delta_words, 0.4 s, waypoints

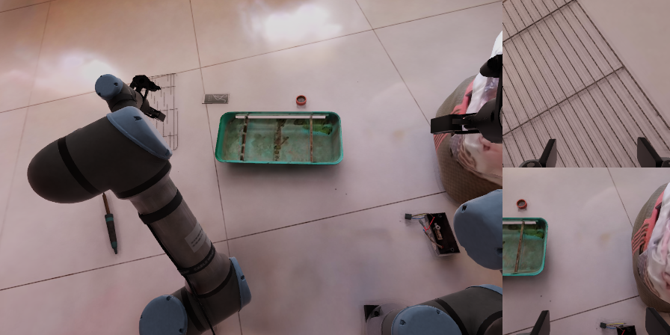R 357 533 344, 1 88 47, 100 2 -6, 88. L -480 902 726, 1 93 37, 90 15 -40, 75. Camera 962, -9 88 46, 99 11 0

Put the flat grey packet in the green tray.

L right 157 up 5 away 97 tipnear 13 cw 41 tipleft 9 close 1
